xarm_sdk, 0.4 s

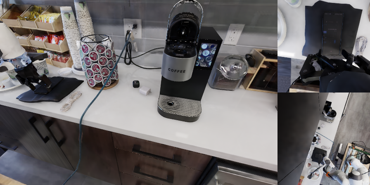R 460 92 47, 17 2 -98, 17 -98 1, 88. Camera 64 -572 472, 76 24 -60, 31 -95 0
arm.set_servo_cartesian([460.1, 92.1, 46.8, 179.7, -10.0, 10.1])
arm.set_gripper_position(846)

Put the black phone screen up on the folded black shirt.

arm.set_servo_cartesian([469.4, 93.0, 116.3, 179.8, -4.2, 17.0])
arm.set_gripper_position(850)
